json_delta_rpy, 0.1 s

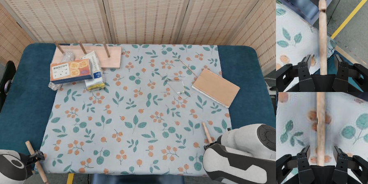R 317 -327 23, 0 2 -100, -26 97 1, 50. L 215 461 25, 0 0 -100, -64 77 1, 50. Camera 251 2 766, 40 3 -92, 4 -100 -1

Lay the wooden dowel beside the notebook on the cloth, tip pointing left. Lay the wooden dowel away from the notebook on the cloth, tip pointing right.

{"left": {"position": {"x": 0.1, "y": -0.4, "z": 0.0}}}
